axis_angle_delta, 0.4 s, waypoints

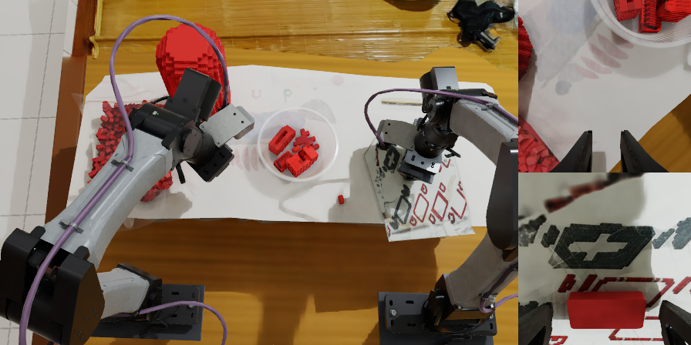R 306 -250 23, 0 2 -100, 94 -35 -1, 70. L 262 146 134, 21 -23 -95, -72 -70 1, 19. Camera -47 50 933, 33 2 -94, 4 -100 -1

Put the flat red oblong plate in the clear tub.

right position: 0.0 -0.1 -0.2; rotation: -0.97 0.26 0.03 0.9; gripper: 7.1
left position: -3.2 8.6 2.7; rotation: -0.70 -0.71 -0.05 14.3
